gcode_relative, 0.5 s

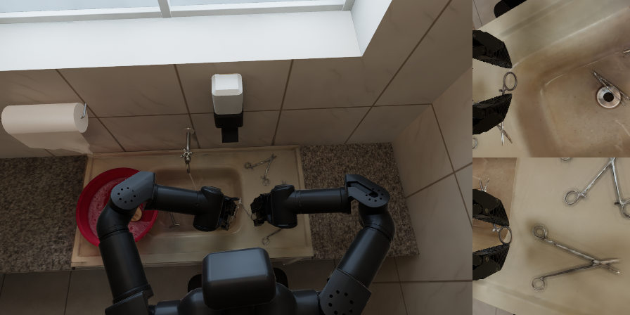R 329 -90 67, -1 22 -98, -99 -10 -1, 30. L 325 9 72, -6 -12 -99, 92 -40 0, 43. Camera 70 -10 1346, 38 -2 -92, -8 -100 -1

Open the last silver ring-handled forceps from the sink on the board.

T1 G91 G1 X0.7 Y-0.5 Z-0.7 A0.0 B0.1 C-1.9 S0.0
T2 G91 G1 X2.0 Y2.0 Z44.3 A0.0 B0.0 C0.0 S43.4
